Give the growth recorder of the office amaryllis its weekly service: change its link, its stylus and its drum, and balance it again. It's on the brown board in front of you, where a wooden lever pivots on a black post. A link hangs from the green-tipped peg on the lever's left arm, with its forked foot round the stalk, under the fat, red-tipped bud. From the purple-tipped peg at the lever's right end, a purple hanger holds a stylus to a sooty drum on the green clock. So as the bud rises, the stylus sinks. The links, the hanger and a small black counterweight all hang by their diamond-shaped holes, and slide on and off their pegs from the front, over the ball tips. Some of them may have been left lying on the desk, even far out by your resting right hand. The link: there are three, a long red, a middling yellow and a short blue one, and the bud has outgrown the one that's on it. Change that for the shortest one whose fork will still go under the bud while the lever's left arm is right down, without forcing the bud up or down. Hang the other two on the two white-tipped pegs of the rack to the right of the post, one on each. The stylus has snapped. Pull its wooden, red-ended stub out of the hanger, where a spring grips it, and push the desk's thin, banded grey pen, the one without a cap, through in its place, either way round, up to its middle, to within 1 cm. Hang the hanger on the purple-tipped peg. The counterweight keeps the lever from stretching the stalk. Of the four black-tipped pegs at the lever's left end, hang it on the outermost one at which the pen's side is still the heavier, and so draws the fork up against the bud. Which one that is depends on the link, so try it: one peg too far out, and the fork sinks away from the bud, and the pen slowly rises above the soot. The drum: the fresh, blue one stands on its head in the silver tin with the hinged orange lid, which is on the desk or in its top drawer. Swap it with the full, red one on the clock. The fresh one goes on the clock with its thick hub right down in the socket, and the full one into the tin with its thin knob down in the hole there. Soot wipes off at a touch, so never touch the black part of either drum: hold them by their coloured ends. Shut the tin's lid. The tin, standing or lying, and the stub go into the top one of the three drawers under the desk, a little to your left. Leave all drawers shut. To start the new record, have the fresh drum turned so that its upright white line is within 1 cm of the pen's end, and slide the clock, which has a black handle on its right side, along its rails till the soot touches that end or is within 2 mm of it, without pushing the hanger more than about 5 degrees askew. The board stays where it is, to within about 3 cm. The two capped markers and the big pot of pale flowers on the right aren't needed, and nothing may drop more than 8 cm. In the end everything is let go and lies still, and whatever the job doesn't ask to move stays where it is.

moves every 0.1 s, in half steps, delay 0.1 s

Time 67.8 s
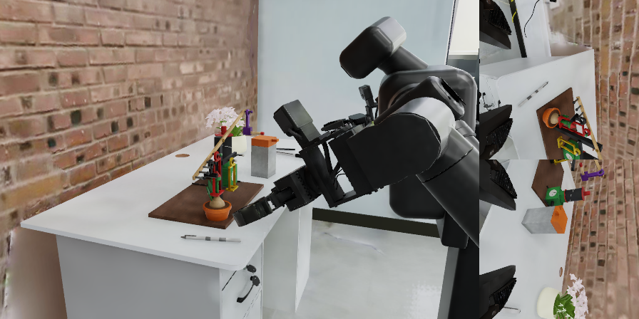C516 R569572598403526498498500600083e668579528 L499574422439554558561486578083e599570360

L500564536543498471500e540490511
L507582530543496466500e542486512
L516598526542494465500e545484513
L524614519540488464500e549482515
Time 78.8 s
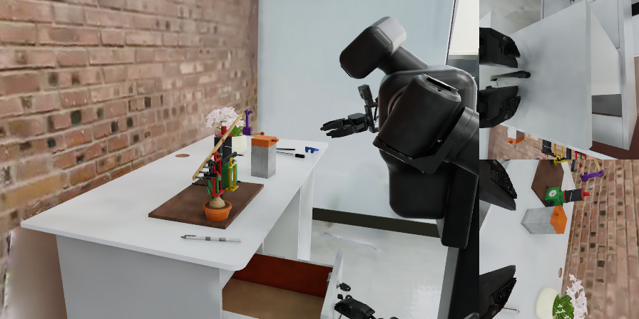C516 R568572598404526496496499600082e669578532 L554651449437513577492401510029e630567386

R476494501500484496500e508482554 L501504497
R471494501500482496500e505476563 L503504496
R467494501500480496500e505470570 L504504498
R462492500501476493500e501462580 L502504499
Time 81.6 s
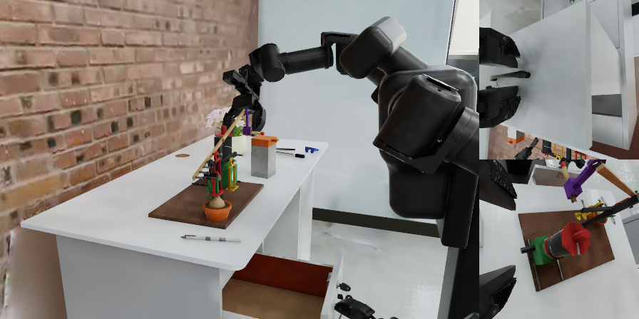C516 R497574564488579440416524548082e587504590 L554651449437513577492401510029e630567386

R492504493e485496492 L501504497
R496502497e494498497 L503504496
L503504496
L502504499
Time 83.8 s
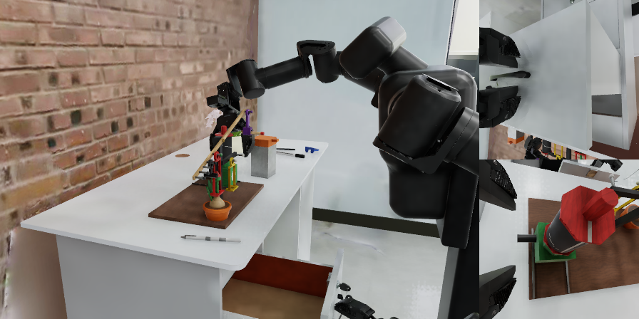C516 R492592563507587451409526533082e569511581 L554651449437513577492401510029e630567386

L504504498
L501504497
L501504497
L503504496
L503504496
L502504499
L502504499
L503504496
L503504496
L501504497
L501504497
R500500500500500500460 L504504498
R500500500500500500460 L504504498
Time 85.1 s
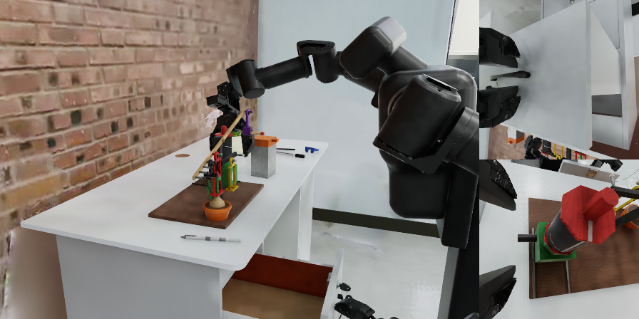C516 R492592563507587451409526533079e569511581 L554651449437513577492401510029e630567386

R500500500500500500460 L501504497
R500500500500500500465 L501504497
R500500500500500500482 L503504496
R500500500500500500491 L503504496
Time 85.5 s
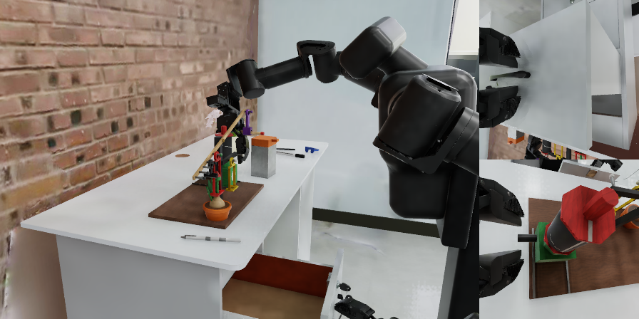C516 R492592563507587451409526533033e569511581 L554651449437513577492401510029e630567386

L502504499
L502504499
L503504496
L503504496
R501506497 L501504497
R500510496 L501504497
R502512495 L504504498
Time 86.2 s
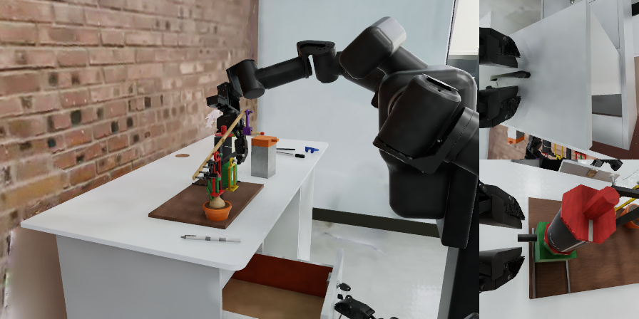C516 R492592563507587451409526533030e568511581 L554651449437513577492401510029e630567386

R502510495 L504504498
R502510495 L501504497
R502510495 L501504497
R502510495 L503504496
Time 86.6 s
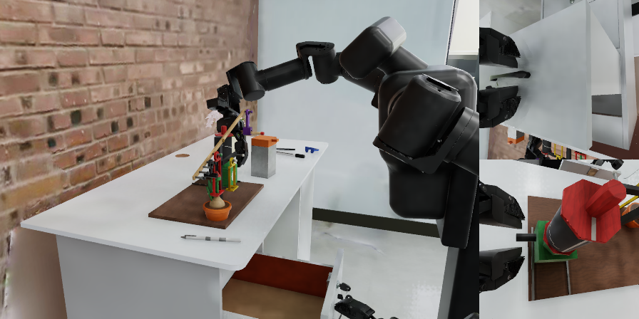C516 R493594562507587451409526533030e568512581 L554651449437513577492401510029e630567386

R502508495 L503504496
R502508495 L502504499
R502508495 L502504499
R502508495 L503504496
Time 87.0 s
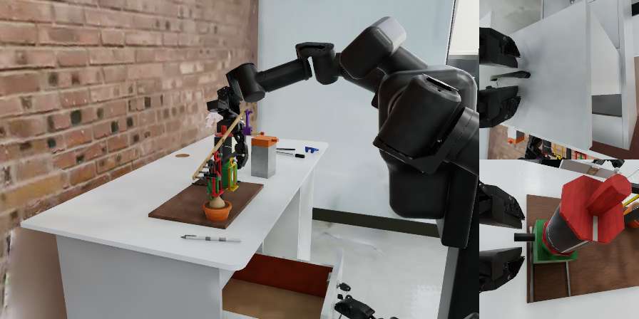C516 R493596561507587451409526533030e568512581 L554651449437513577492401510029e630567386

R502508495 L503504496
R503510494 L501504497
R503510492 L501504497
R502508495 L504504498
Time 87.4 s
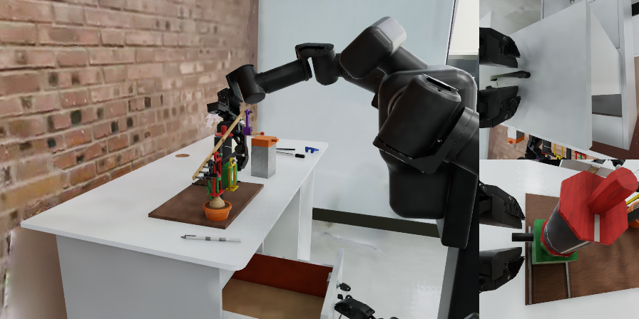C516 R493597560507587451409526533030e568512581 L554651449437513577492401510029e630567386

R501506497500502500477 L504504498
R501502497500502500477 L501504497
R501500497500500500484 L501504497
R500500500500500500493 L503504496
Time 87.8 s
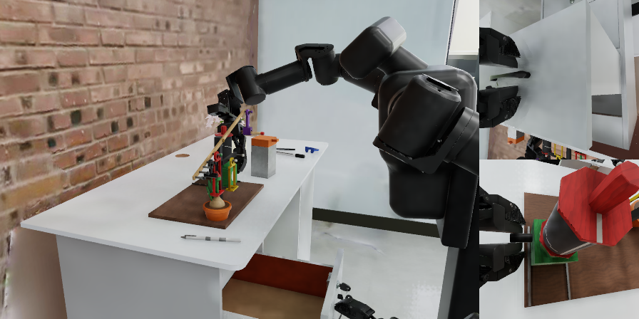C516 R493598560507587451409526533015e568513581 L554651449437513577492401510029e630567386

R500500500500500500493 L503504496
R500500500500500500493 L502504499
L502504499
L503504496
L503504496
L501504497
L501504497
L504504498
L504504498
L501504497
L501504497
L503504496
L503504496
L502504499
L502504499
R492500502 L503504496
R483500506 L503504496
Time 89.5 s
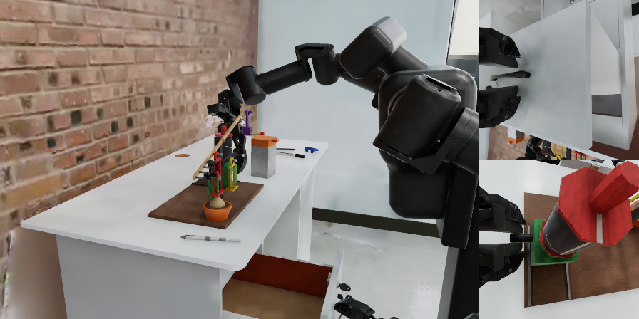C516 R493598560507587451409526533015e567513581 L554651449437513577492401510029e630567386

R481500507 L501504497
R481500507 L501504497
R481500507 L504504498
R483500506 L504504498
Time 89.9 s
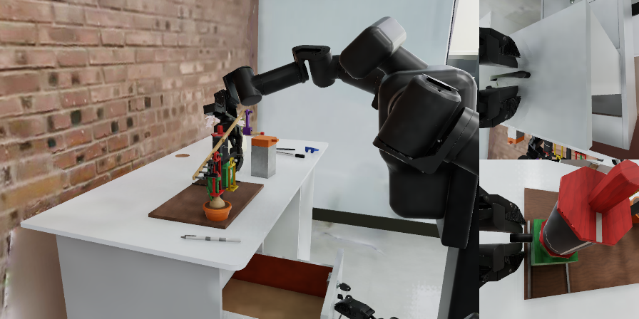C516 R489598561508587451409526533015e565515579 L554651449437513577492401510029e630567386

R485500506 L501504497
R485500506 L501504497
R487500505 L503504496
R487500505 L503504496
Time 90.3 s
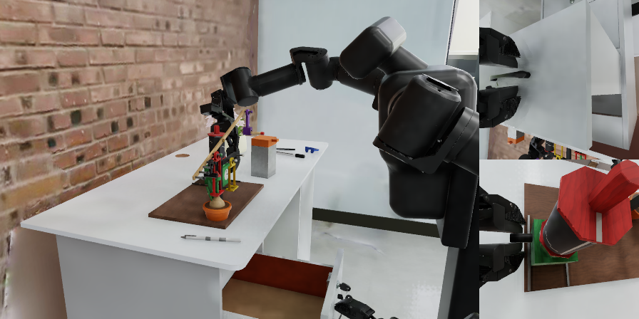C516 R487598562508587451409527533015e562516577 L554651449437513577492401510029e630567386

R488500504 L502504499
R488500504 L502504499
R488500504 L503504496
R492500502 L503504496
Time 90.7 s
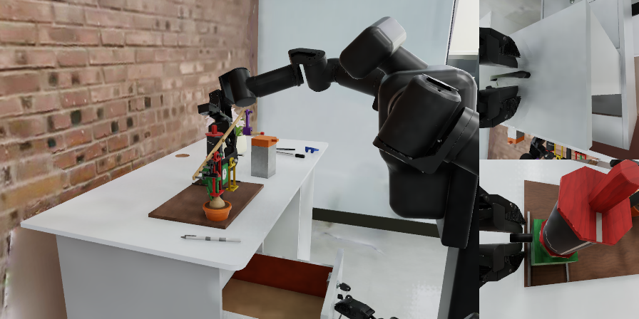C516 R485598563508587451409527533015e560518575 L554651449437513577492401510029e630567386

R492500502 L501504497
R490500503 L501504497
R488500504 L504504498
R488500504 L504504498
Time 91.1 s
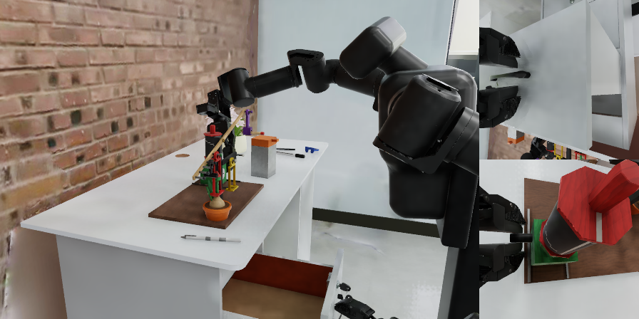C516 R484598563508587451409527533015e559519574 L554651449437513577492401510029e630567386

R488500504 L501504497
R488500504 L501504497
R490500503 L503504496
R495500503500500500517 L503504496
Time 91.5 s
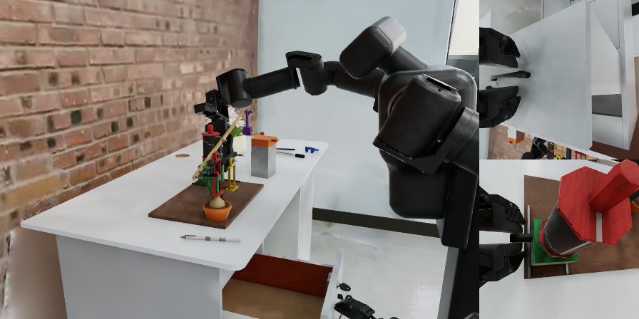C516 R482598564508587451409527533015e557520572 L554651449437513577492401510029e630567386

R496500502500500500517 L502504499
R498500501498500501514 L502504499
R500500500498500501506 L503504496
L503504496
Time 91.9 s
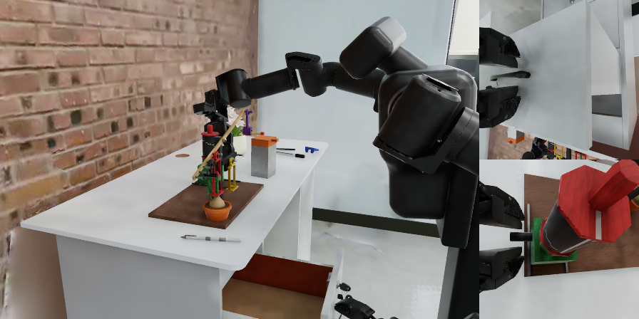C516 R482598564507587451409526533030e557521572 L554651449437513577492401510029e630567386

L501504497
L501504497
L504504498
L504504498
L501504497
L501504497
L503504496
L503504496
L502504499
L502504499
L503504496
L503504496
L501504497
L501504497
L504504498
L504504498
R499488507e499496498 L501504497
R496462522e497492495 L501504497
R494452528e496490493 L503504496
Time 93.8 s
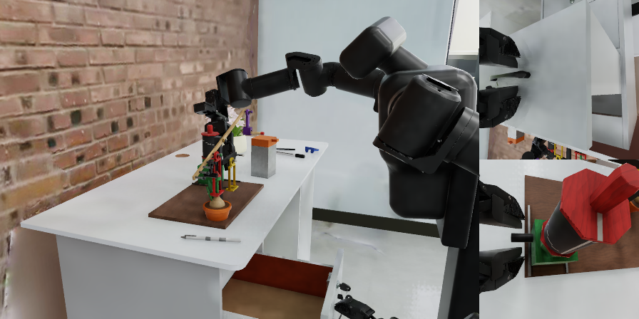C516 R482595565508586450409528532031e557521572 L554651449437513577492401510029e630567386

R491470518e499492498 L503504496
R496492505 L502504499
L502504499
L503504496
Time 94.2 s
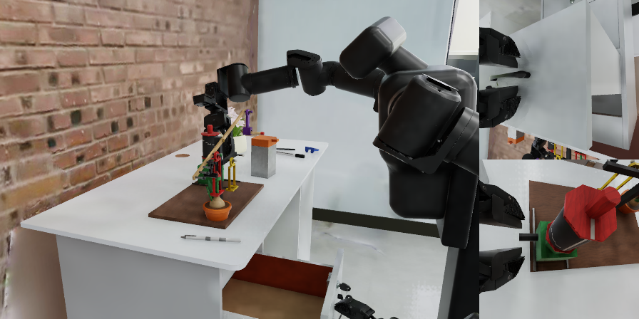C516 R481592567507586450409526533031e556520571 L554651449437513577492401510029e630567386

L503504496
L501504497
L501504497
L503504496
L504504498
L502504499
L501504497
L503504496
L503504496
L501504497
R502498508501500502500e506494508 L502504499
R506496533506498508500e519490519 L504504498
R512494566510496515500e535486538 L503504496
R518488587510492524500e553486551 L501504497
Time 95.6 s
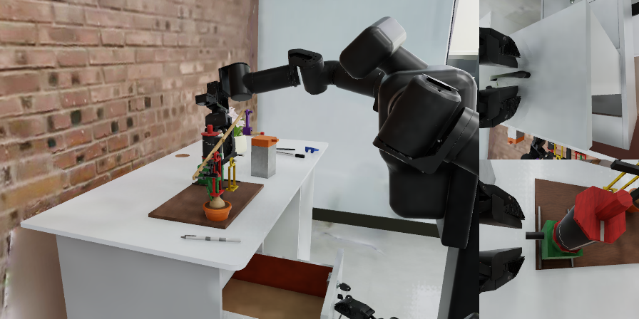C516 R482591575503589454407520532031e561519576 L554651449437513577492401510029e630567386

R526484602512488532500e572484562 L501504497
R535476608514486536500e589484567 L503504496
R549472603513484538500e604488566 L503504496
R557466585510480545500e617494561 L502504499
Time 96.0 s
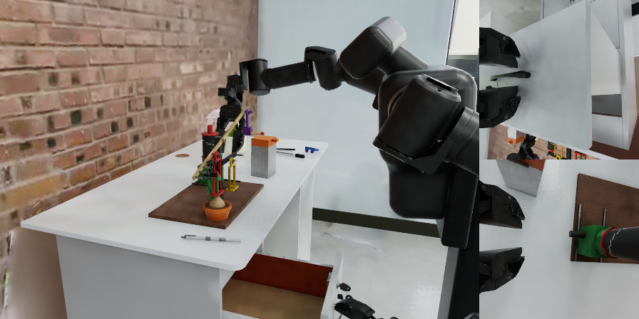C516 R490588598484592463403492523031e579517588 L554651449437513577492401510029e630567386

R567464569509478547500e630502555 L502504499
R578464545509476547500e635512543 L503504496
R583460516505474549500e637522530 L503504496
R586458487502472548500e634530516 L501504497
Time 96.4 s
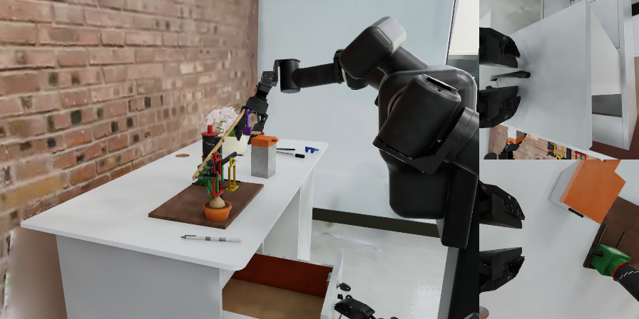C516 R506581609459584464410458505031e605519597 L554651449437513577492401510029e630567386

R587462468502472546500e626538505 L501504497
R585464451499472546500e614542493 L504504498
R583468443499474541500e601544486 L504504498
R575476441500478534500e585540481 L501504497
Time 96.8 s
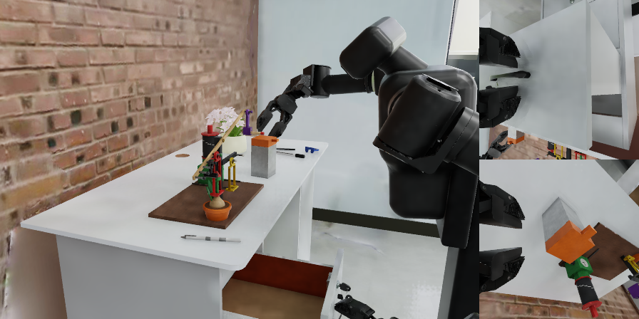C516 R524574602442568455429431488031e629527597 L554651449437513577492401510029e630567386

R561480444499480528500e566538479 L501504497
R545484452498484522500e545532483 L503504496
R526490471497492513500e526518489 L503504496
R509494486e511506494 L502504499
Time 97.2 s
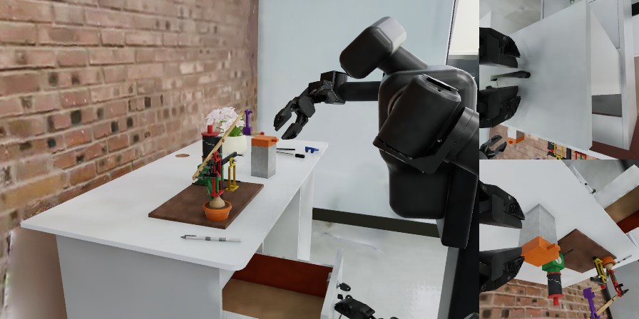C516 R534572593438559449441421482031e640533594 L554651449437513577492401510029e630567386

R500496496 L502504499
L503504496
L503504496
L501504497
L501504497
L503504496
L504504498
L502504499
L501504497
L503504496
L503504496
L501504497
L502504499
R502502499499502503500e505506497 L504504498
R507504501495504512500e520520490 L503504496
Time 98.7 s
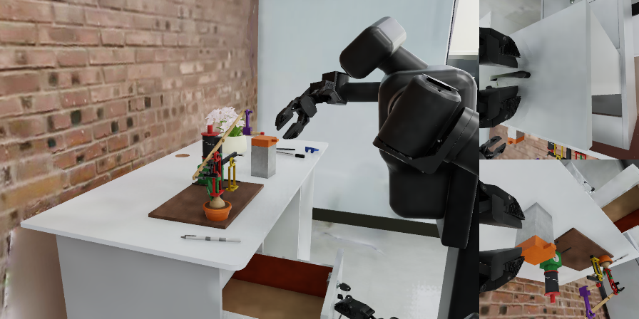C516 R534571592437557448442420482031e643535592 L554651449437513577492401510029e630567386

R512510498489508522500e535542480 L501504497
R514512488482512530500e543562469 L501504497
R509510470478510536500e541576461 L503504496
R503506453475506540500e528582458 L504504498
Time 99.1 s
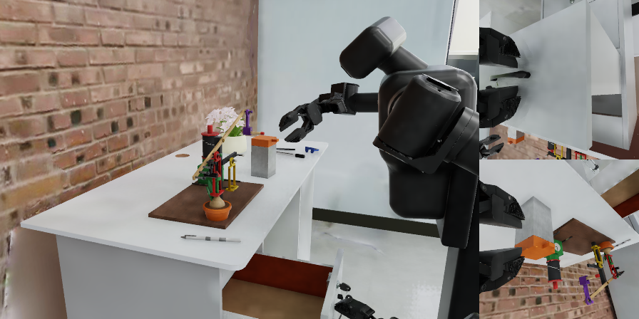C516 R537573590423536448460408496031e648545587 L554651449437513577492401510029e630567386

R496500448475502535500e516580460 L502504499
R492496450479500529500e503568467 L501504497
R493494465488498520500e499542480 L503504496
R496498484496498509500e498516492 L503504496
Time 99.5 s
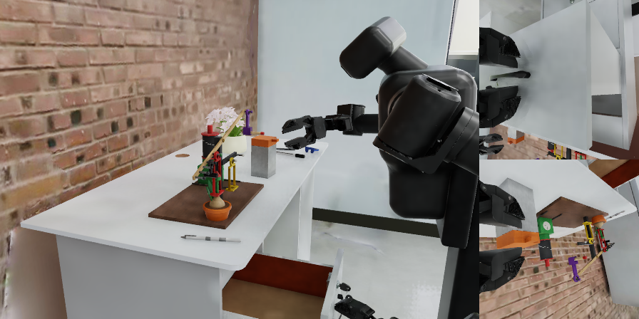C516 R536573581417511445480403510031e652557581 L554651449437513577492401510029e630567386

R496498497 L501504497
L502504499
L504504498
L503504496
L501504497
L501504497
L503504496
L503504496
L502504499
L502504499
L503504496
L503504496
L501504497
R492504493500500500488 L501504497
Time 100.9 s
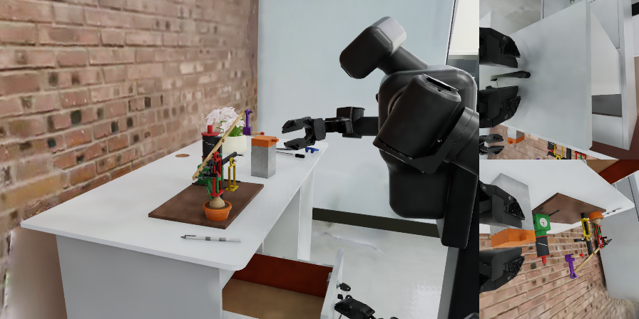C516 R536573580417510445481402510031e651559580 L554651449437513577492401510029e630567386

R482506487500502500488 L504504498
R476502481500500500490 L504504498
R482498482 L501504497
R483498484 L501504497
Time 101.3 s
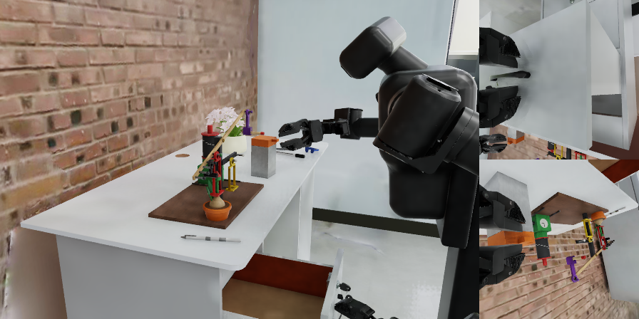C516 R532574578417511446481402510019e651560580 L554651449437513577492401510029e630567386

R477500482 L503504496
R480500483 L503504496
R488488490494500492500 L502504499
R493480499489500483500 L502504499
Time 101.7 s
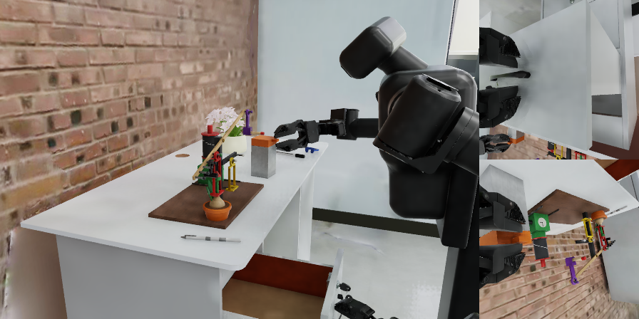C516 R528573576417511446479403513019e650558582 L554651449437513577492401510029e630567386

R495478498488498477500 L503504496
R494478501486498473500 L503504496
R494482501490498480500 L501504497
R492482502490500480500 L501504497
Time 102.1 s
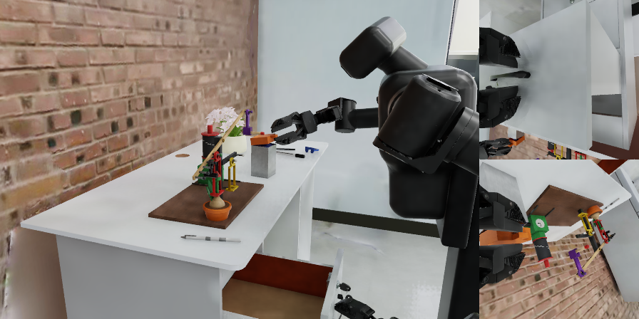C516 R526569577420520444463409521019e650549586 L554651449437513577492401510029e630567386

R490480503485500476500 L503504496
R489480501490498480500 L504504498
R488484502490498480500 L502504499
R485480506485500476500 L501504497
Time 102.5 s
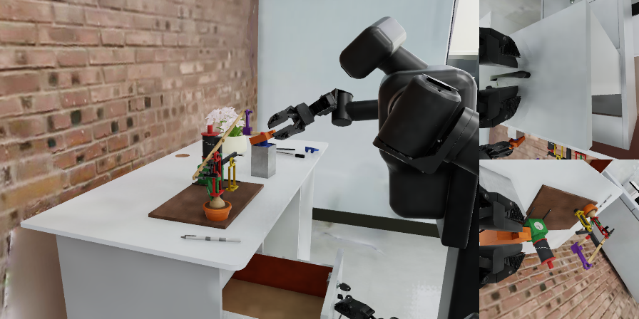C516 R524565578424528442449419529019e648543589 L554651449437513577492401510029e630567386

R487482505490500480500 L503504496
R487484505490500480500 L503504496
R483484506486500478500 L501504497
R483484506489500483500 L502504499
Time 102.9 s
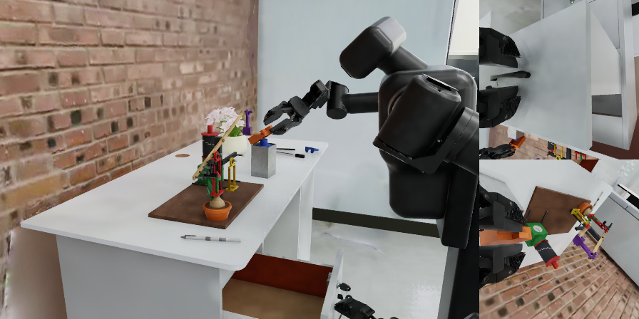C516 R521562580429534439436432536019e644538591 L554651449437513577492401510029e630567386

R482486509490500480500 L504504498
R481488512487500475500 L503504496
R483488511490500480500 L501504497
R481490512488500481500 L501504497
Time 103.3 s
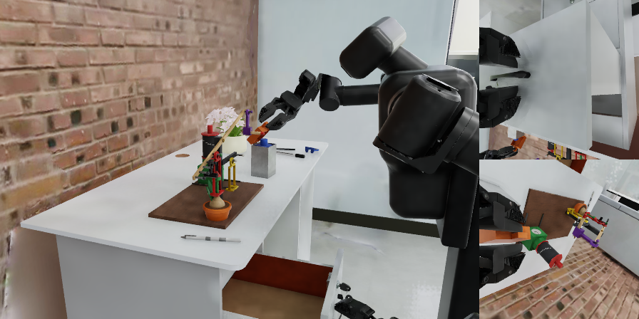C516 R518560582435540435427446541019e638533594 L554651449437513577492401510029e630567386

R478490514485500476500 L503504496
R480494513490500480500 L503504496
R480496513490502480500 L502504499
R478498514485502476500 L502504499
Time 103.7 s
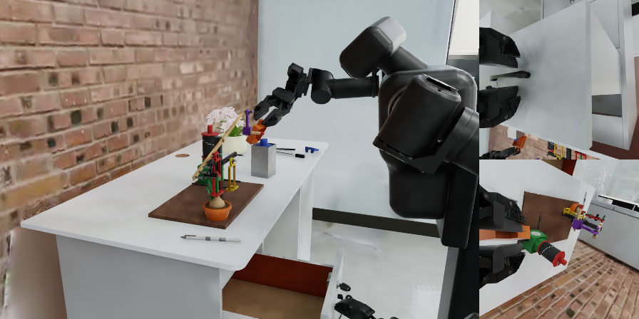C516 R514558584441543432419462545019e630527597 L554651449437513577492401510029e630567386

R480498513490500480500 L503504496
R482504514490500480500 L503504496
R482504514486502478500 L501504497
R481506515489502479500 L501504497
